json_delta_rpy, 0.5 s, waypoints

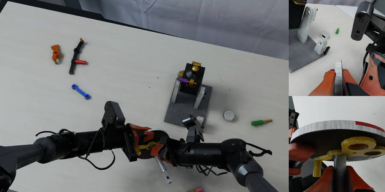R 259 -17 117, -5 84 -55, -10 -55 -83, 15. L 299 16 143, 44 -84 -31, -72 -54 43, 8. Camera 68 -32 895, 41 10 -91, 25 -97 0

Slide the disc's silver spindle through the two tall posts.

{"right": {"position": {"x": -1.0, "y": 0.0, "z": 1.4}, "grip": 0.26}, "left": {"position": {"x": 2.1, "y": 0.9, "z": -0.2}, "rotation": {"roll": 0.1, "pitch": 0.0, "yaw": 0.5}, "grip": 0.00}}
